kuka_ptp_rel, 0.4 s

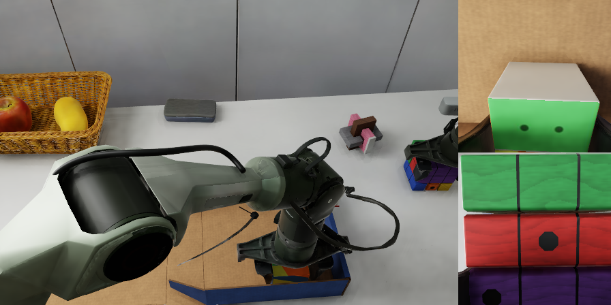R joints -11 113 -62 2 29 -9, 386 -371 48, 22 -1 -98, -5 -100 0, 71. L joints -63 129 -92 0 59 -63, 207 -68 33, -4 3 -100, 3 -100 -3, 64. Camera -85 41 652, 66 -3 -75, -5 -100 0

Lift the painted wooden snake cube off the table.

R: PTP_REL {A1 0.03, A2 0.15, A3 -0.27, A4 -0.02, A5 0.13, A6 0.05}
R: GRIP(54.7)
L: PTP_REL {A1 -0.05, A2 -1.32, A3 -0.68, A4 0.08, A5 1.77, A6 -0.11}
L: GRIP(63.6)
